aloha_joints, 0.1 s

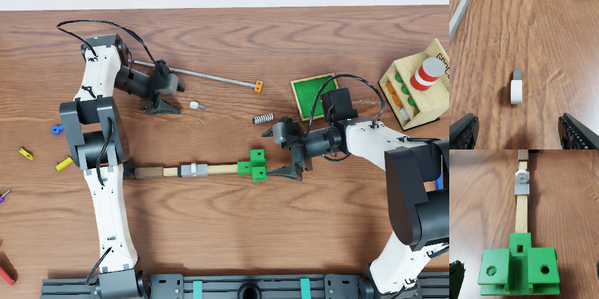R joints 12 109 54 -20 -64 -73, 300 -41 79, -6 90 -44, 100 6 -1, 93. L joints 7 157 132 -86 52 114, 462 182 38, -10 -80 -59, -99 12 1, 55. Camera 22 31 905, 33 3 -94, 0 -100 -4
[0.119, 2.736, 2.307, -1.500, 0.906, 1.991, 0.59, 0.213, 1.904, 0.943, -0.349, -1.110, -1.272, 0.99]

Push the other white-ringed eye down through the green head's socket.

[0.116, 2.714, 2.293, -1.492, 0.943, 2.007, 0.60, 0.213, 1.904, 0.943, -0.349, -1.110, -1.272, 1.00]
